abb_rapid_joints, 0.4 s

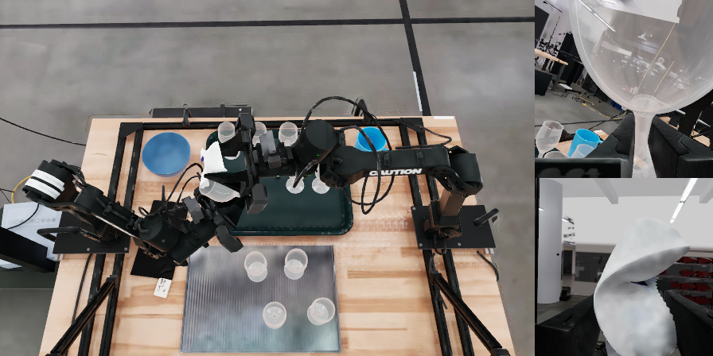R joints -2 105 95 26 -12 1, -11 111 478, -16 95 26, 99 15 4, 39. L joints -21 92 37 80 -55 -5, -5 63 312, 57 -79 23, -79 -45 41, 8. Camera -302 4 1047, 42 1 -91, -1 -100 -1
T_ROB_R: MoveAbsJ [-1.6,105.3,95.3,26.1,-11.8,1.1], vmax, fine, tool0;
T_ROB_R: g_MoveTo 39.5;
T_ROB_L: MoveAbsJ [-21.2,91.5,36.7,80.4,-55.2,-4.6], vmax, fine, tool0;
T_ROB_L: g_MoveTo 7.8;

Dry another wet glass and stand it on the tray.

T_ROB_R: MoveAbsJ [-1.7,105.3,92.4,29.2,-12.3,1.3], vmax, fine, tool0;
T_ROB_R: g_MoveTo 35.1;
T_ROB_L: g_MoveTo 0.0;
